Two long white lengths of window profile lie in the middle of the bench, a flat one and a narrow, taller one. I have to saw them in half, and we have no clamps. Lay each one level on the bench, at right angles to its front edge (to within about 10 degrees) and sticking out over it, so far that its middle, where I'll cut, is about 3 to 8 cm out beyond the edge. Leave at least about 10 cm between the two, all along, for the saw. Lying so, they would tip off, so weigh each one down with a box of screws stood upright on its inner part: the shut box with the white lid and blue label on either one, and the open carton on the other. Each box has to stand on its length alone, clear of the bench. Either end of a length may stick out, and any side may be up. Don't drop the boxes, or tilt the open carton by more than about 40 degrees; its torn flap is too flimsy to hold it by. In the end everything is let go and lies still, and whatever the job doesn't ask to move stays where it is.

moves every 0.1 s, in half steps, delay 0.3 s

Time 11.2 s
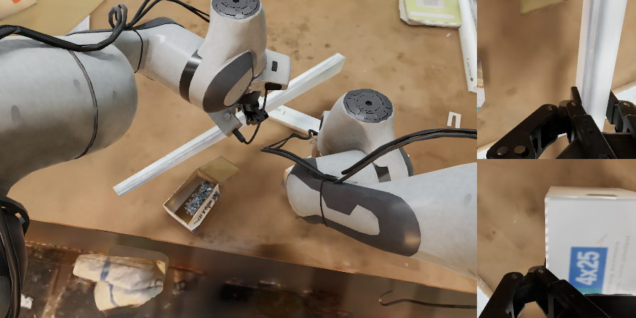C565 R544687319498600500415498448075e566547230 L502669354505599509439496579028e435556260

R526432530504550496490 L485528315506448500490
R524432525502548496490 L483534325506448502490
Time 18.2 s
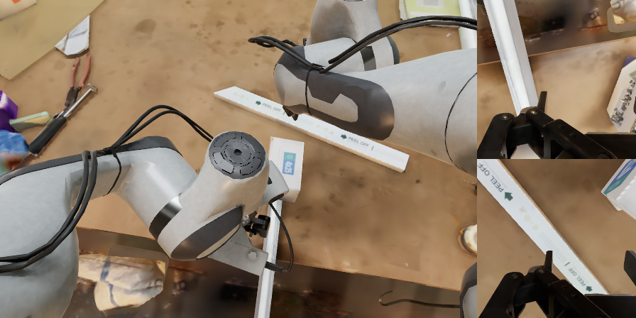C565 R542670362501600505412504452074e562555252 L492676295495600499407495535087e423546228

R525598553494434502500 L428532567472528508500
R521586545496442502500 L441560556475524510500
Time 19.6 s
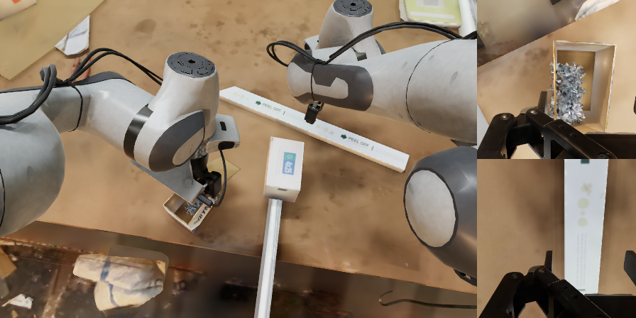C565 R552694378501600500455501411074e566572274 L470678315486597482418499557087e426548242

L500496496
L500496496
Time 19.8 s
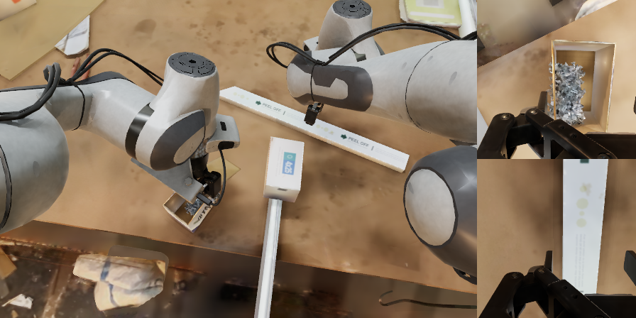C565 R551695377501600500456500410074e566572274 L469679315486597481418499558087e426548243

R500498496 L500496496
R500498496 L500498496
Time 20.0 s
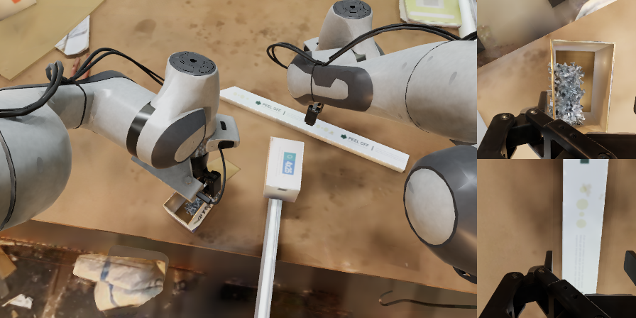C565 R551696377501600500456500410074e566572274 L469679316485597480418499558087e426548244

R500498496 L500498496
R500498496 L502498496
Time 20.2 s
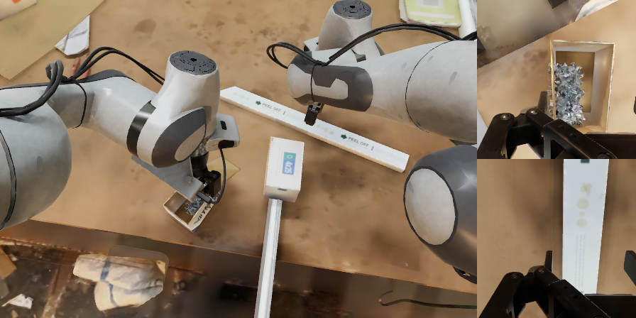C565 R551696377501600500456500410074e566572274 L469679315485597480418500558087e426548244

R500496496 L502498496
R500496498 L502498496
R500496498 L502498496
R500510498 L500514496
R502524500 L500530496
R502540500 L500550496
R502554504 L500568498
R500560506 L502574500
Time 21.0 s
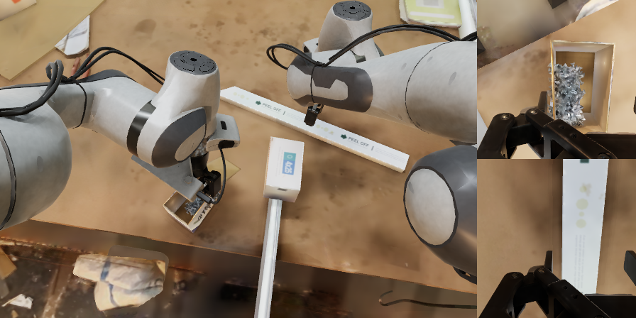C565 R551696377500600500456500410074e566572274 L469679315485597480418500558087e426548244

R500562508 L502574502
R503558510 L502568504
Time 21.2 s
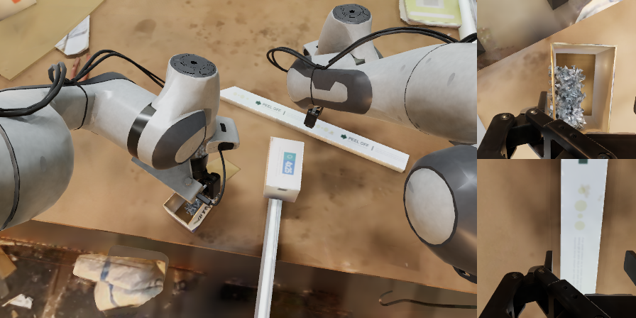C565 R551698376500600500456500410074e566573274 L469681315485597479418500558087e427549245

R503556510 L502564506
R505552512 L500560508
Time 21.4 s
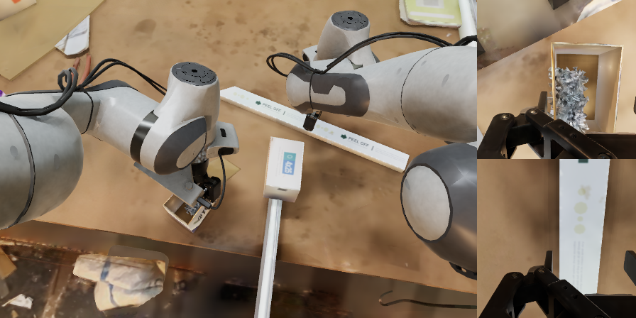C565 R551702376500600500456500410074e566574276 L469686314485597479418500558087e428550247

R505548514 L500558508
R505538514 L498546508
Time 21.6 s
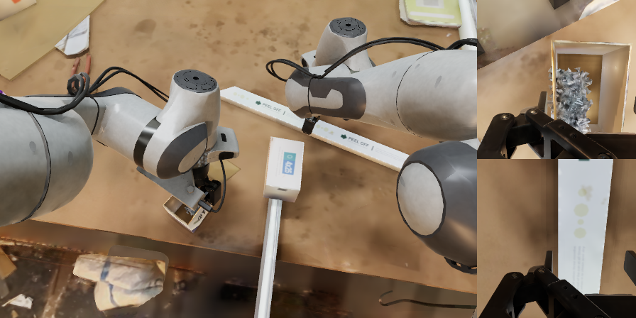C565 R551705376500600500456500410074e566576277 L469690314485597478418501558087e429551250

R505528516 L498536506
R507518516500500496460 L497524508506498502460
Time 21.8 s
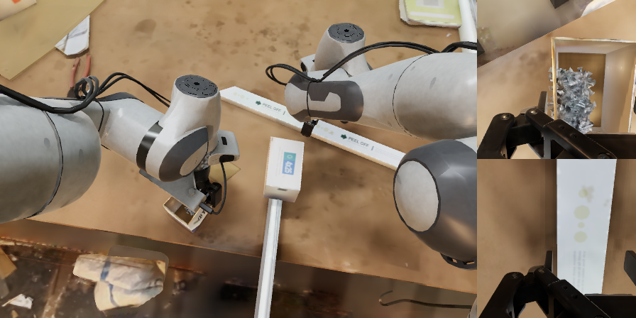C565 R551709375499600500456499410074e566577278 L469693314486597478418501558087e430552252

R507512518500500496460 L497516508506498502460
R507508518500500496460 L497510508506498502460
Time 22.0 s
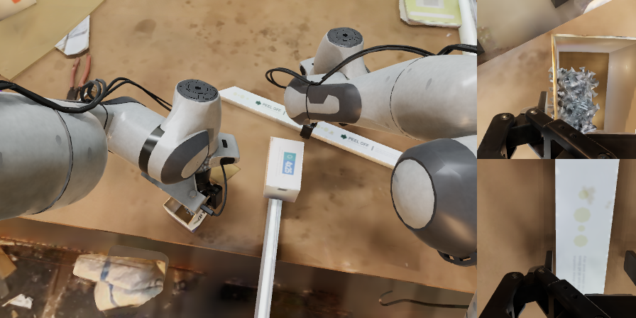C565 R551711375499600500456499410074e566578279 L470696314486597478418501558087e431552254

R507508516500500496460 L500508506504498502460
R505508514500500496460 L500506504504498502460
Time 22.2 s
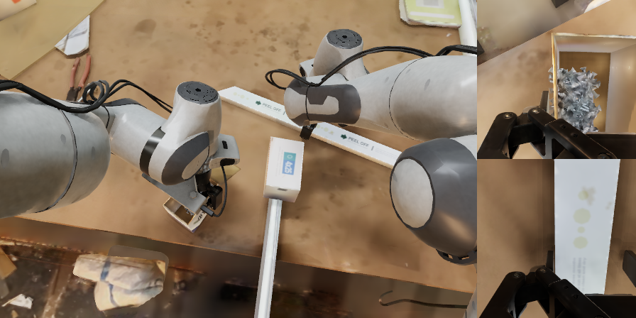C565 R551711375499600500456499410068e566578279 L469697314486597478418501558080e431553255

R505508512500500496460 L500506506504498502460
R504490508498504498460 L497498508504496502490
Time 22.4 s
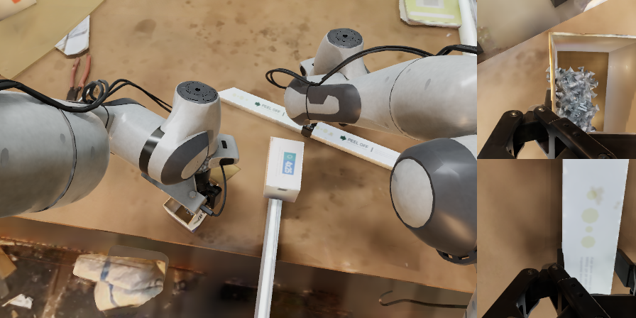C565 R551711376499600500456500410052e566578279 L469697314486597478418501558077e431553255

R504472506498506498460 L495492510504496502490
R506436498498512498490 L487482515504492502490
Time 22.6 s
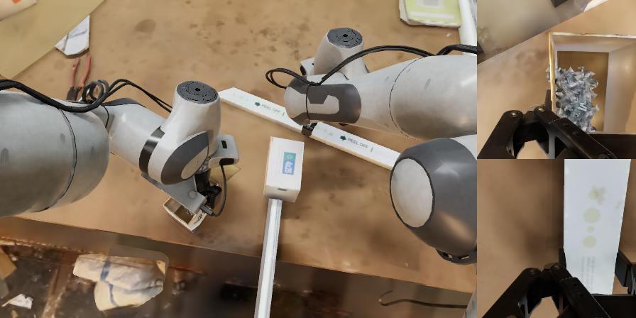C565 R551711376499600500456500410051e566579279 L469697314486597478418501558077e431553255

R503400492498518498490 L479472521504490502490
R501360478498526498490 L470460530504486502490
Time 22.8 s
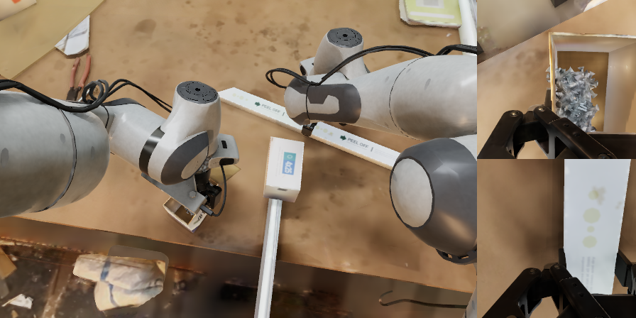C565 R551711376499600500456500410051e566579279 L469697314486597478418501558077e431553255

R496332466498532498490 L464450534504484502490
R485322449498538500490 L464440538504482502490
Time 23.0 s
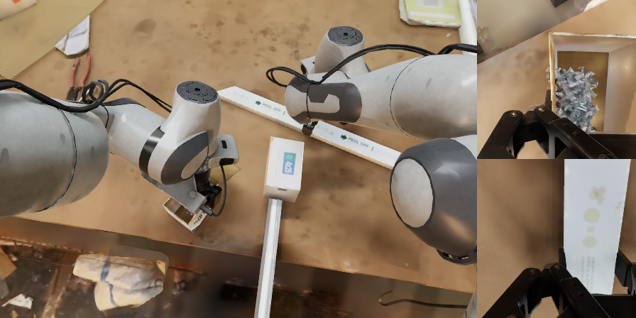C565 R551709376500600500455500411051e566578279 L469697314486597478418501558077e431553255

R476324433498540500490 L466432540506480500490
R463336416498544500490 L468430540506480500490
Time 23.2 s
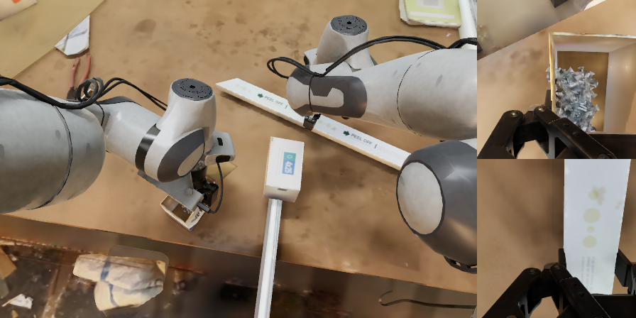C565 R552701377500600500450500413051e566574276 L466696316486596478417501556077e430553255

R456350407498546500490 L470430538504478500490
R445368393498546500490 L472432536504476500490
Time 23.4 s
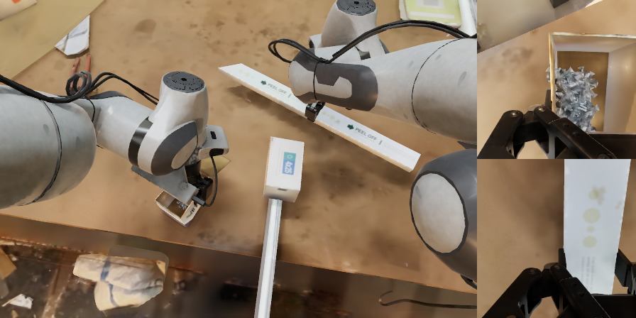C565 R551689376500600501443501418051e566569270 L463694318487596477415501553077e429552254

R439382384498546500490 L474434536504474500490
R428404368498548502490 L478438533504474502490
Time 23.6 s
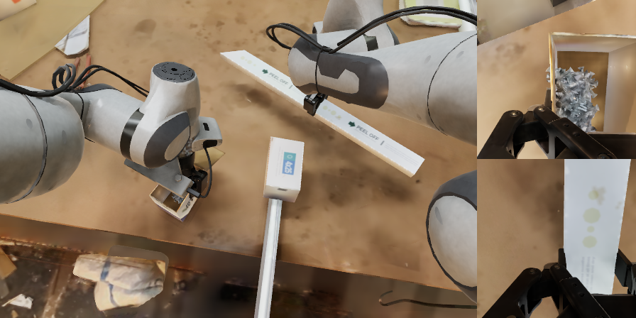C565 R549678372501600501435501424051e565563264 L461691321488597477413500549077e428551253

R421422357498548502490 L482442531504474502490
R412444341498546502490 L486444531502474502490
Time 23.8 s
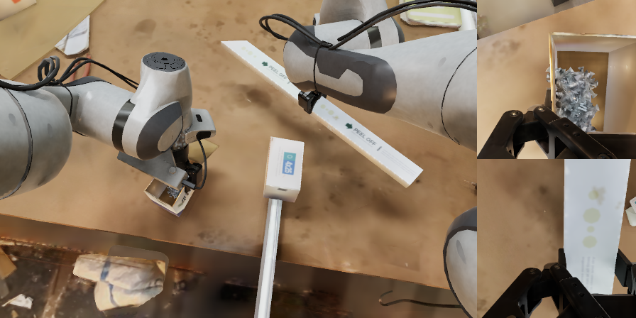C565 R545669366501600500427501431051e564558257 L458688323489597477411501545077e426551252

R405460332500546502490 L490446529502474500490
R399480324500544502490 L490450529504474500490
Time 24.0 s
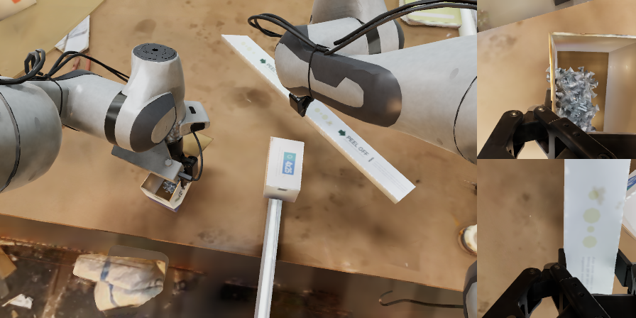C565 R539662358501600500420501440051e563554249 L456686325490597477409500541077e425550252

R397492324500544502490 L492452529504474500490
R397506332502544502490 L492454527504476502490
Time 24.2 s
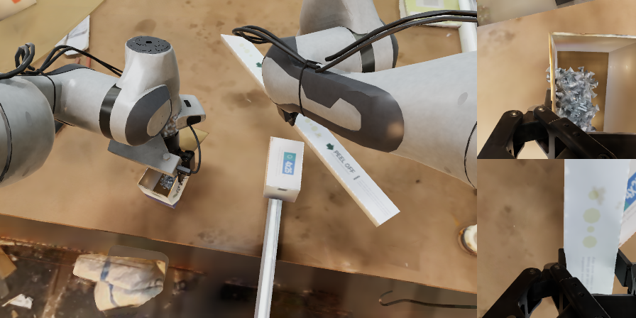C565 R532659349501600500414501449051e562551241 L454684326491597476407500536077e425550251

R400514344504542502490 L493454524502476502490
R405524358506542502490 L495454524502478500490
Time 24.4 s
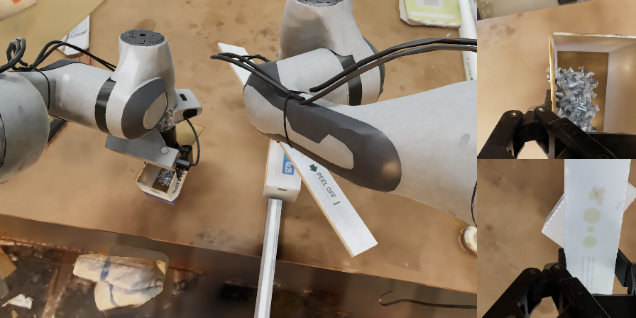C565 R524659337501600498409500458051e562548234 L453682328492597475405500531077e424550251

R410532369506540504490 L497456524502478500490
R415542383504538504490 L499458524504480500490
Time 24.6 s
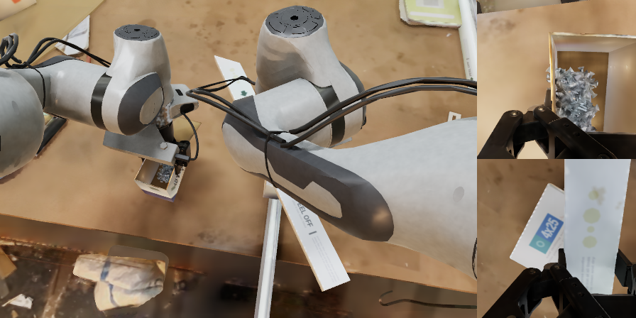C565 R515661324502600497406501467051e561547227 L453681329493597475404500527077e424550251

R419550391504538504490 L501458522504482502490
R424564401504536502490 L507458518504484502490
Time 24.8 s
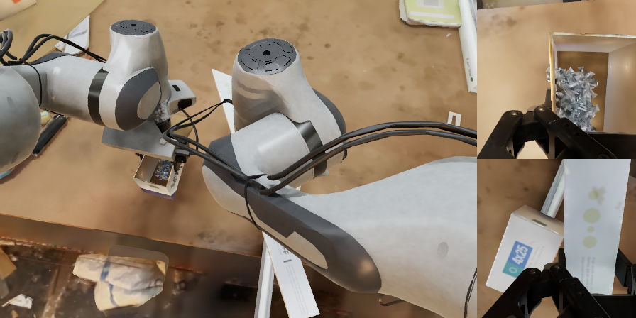C565 R507664314502600498403501475051e561546223 L452680330494597475403500523077e424550251

R424578407502536502490 L513458515502484500490
R427596414502532504490 L521458513502486500490
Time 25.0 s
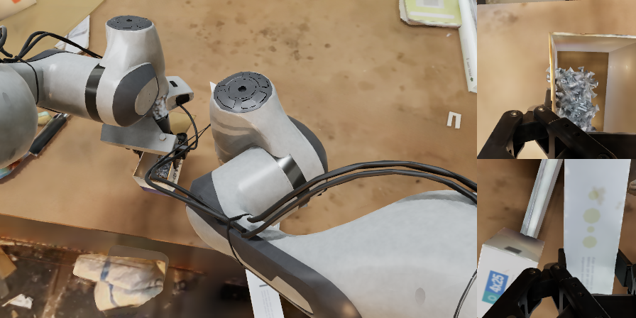C565 R500668305502600498401501483051e560546220 L452679331495597475402500520077e423550252

R429612420500530504490 L529458510502488500490
R435620428500528502490 L540464506504490502490
